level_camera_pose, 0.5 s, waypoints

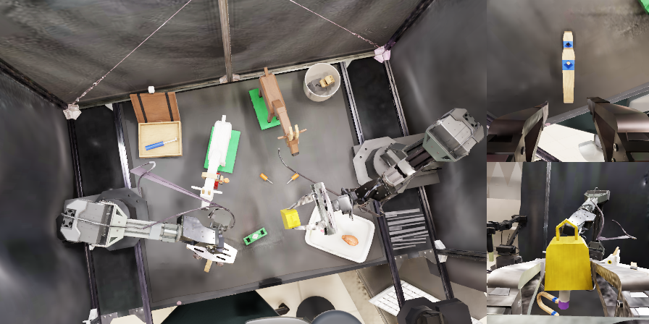R 148 1064 7, -94 -17 -28, -27 -7 96, 50. L -100 1245 -121, -11 93 -34, 94 -1 -33, 43. Camera 1346, 1 99 15, 100 -1 0
R537766252406483472473493596050 L475811220489593466594499467043

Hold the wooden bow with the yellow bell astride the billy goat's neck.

R537766252406483472473493596039 L475814218488593466594500467044
